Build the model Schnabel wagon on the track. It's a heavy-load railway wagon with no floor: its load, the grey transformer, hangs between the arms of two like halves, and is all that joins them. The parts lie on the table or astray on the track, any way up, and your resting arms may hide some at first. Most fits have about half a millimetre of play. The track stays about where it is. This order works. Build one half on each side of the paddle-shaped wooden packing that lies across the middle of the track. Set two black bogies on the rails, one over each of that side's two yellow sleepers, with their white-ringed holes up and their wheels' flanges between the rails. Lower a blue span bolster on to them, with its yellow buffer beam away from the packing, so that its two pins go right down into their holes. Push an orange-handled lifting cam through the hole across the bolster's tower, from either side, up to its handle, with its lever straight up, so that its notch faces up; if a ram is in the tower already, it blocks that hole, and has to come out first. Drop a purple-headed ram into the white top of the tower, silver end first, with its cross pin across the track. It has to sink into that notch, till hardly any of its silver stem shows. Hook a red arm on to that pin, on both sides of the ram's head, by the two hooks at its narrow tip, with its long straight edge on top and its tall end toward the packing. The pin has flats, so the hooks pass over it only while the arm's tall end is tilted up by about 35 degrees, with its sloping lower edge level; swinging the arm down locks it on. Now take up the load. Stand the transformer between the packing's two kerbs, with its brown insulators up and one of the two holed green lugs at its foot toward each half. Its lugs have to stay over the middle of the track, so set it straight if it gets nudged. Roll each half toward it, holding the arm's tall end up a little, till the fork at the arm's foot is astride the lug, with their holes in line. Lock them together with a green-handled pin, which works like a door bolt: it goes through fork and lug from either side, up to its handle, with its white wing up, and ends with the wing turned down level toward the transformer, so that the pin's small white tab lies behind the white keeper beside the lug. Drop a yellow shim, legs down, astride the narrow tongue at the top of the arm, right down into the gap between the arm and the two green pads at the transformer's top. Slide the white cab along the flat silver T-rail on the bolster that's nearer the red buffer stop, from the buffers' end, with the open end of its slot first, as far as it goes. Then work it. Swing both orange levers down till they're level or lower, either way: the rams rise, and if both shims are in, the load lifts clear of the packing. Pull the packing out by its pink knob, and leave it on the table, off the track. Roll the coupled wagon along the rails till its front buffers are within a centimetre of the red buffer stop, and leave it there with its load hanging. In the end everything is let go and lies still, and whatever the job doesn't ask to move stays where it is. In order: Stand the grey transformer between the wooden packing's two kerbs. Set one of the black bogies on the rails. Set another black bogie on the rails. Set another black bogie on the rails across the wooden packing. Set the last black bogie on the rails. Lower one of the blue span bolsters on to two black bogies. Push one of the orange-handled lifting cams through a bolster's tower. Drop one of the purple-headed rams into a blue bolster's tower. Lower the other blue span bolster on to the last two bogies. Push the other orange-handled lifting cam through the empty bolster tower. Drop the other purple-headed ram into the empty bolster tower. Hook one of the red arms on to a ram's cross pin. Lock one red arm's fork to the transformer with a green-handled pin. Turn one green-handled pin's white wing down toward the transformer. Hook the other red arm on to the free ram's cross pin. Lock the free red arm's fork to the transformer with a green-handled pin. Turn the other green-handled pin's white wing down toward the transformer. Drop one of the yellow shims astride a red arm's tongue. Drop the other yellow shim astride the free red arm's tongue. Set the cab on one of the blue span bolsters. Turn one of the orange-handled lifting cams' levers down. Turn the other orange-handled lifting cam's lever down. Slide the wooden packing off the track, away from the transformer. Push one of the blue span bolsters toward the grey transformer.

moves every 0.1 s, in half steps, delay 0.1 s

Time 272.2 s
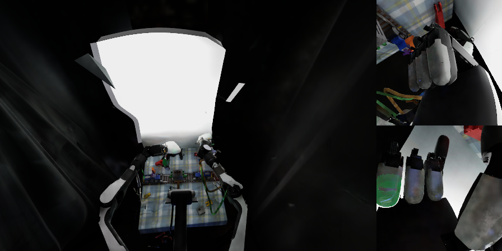C550 R520778428464593503488499401047 L470763399540577450571509570090

R491516500
R498514501
R500518500
R500518500
R497518499
